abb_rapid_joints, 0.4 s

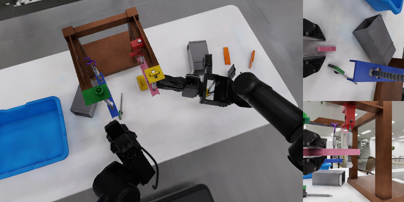R joints -38 -27 45 -41 -101 47 47, 535 -90 147, 48 88 1, 1 0 -100, 14. L joints -13 19 -54 -93 60 8 70, 439 86 20, 68 21 -71, 30 -95 1, 30. Camera 227 17 817, 33 -11 -94, -32 -95 0
T_ROB_R: MoveAbsJ [-37.8,-27.1,44.6,-40.6,-100.5,47.1,47.4], vmax, fine, tool0;
T_ROB_R: g_MoveTo 14.3;
T_ROB_L: MoveAbsJ [-13.0,19.5,-54.4,-93.3,59.8,8.1,69.8], vmax, fine, tool0;
T_ROB_L: g_MoveTo 29.7;

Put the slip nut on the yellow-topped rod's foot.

T_ROB_R: g_MoveTo 0.0;
T_ROB_L: MoveAbsJ [-13.2,19.3,-54.1,-92.8,60.1,8.1,69.2], vmax, fine, tool0;
T_ROB_L: g_MoveTo 0.0;
